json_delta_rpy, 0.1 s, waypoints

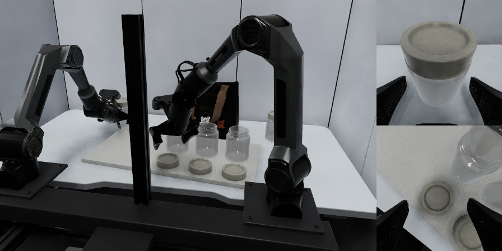R 244 -4 94, 41 33 -85, 62 -79 0, 89. L 564 275 37, 89 -6 -44, -6 -100 0, 99. Camera -576 -188 487, 92 14 -38, 16 -99 1

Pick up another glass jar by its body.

{"right": {"position": {"x": 0.4, "y": 0.3, "z": -0.3}, "rotation": {"roll": 0.1, "pitch": -0.7, "yaw": -0.2}, "grip": 0.90}, "left": {"position": {"x": 12.6, "y": -0.3, "z": -8.0}, "rotation": {"roll": -0.2, "pitch": 0.2, "yaw": 0.1}}}
